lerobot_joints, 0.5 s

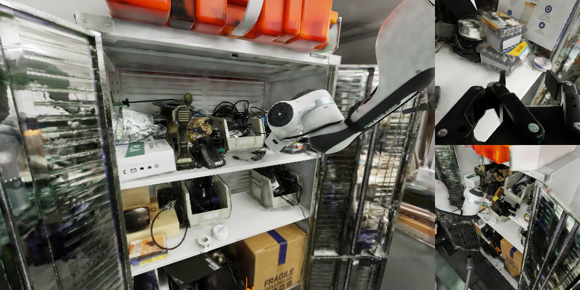R joints 2 7 -6 -119 -90 130 -68, 664 -193 398, 47 -80 -38, -84 -54 10, 54. Camera 162 450 545, 86 -46 -21, -47 -88 0
{"j1.pos": 2.1, "j2.pos": 6.9, "j3.pos": -5.9, "j4.pos": -118.8, "j5.pos": -90.4, "j6.pos": 130.1, "j7.pos": -68.1, "grip.pos": 63}

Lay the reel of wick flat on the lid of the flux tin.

{"j1.pos": 1.1, "j2.pos": 9.4, "j3.pos": -8.8, "j4.pos": -120.2, "j5.pos": -96.8, "j6.pos": 129.1, "j7.pos": -57.1, "grip.pos": 63}
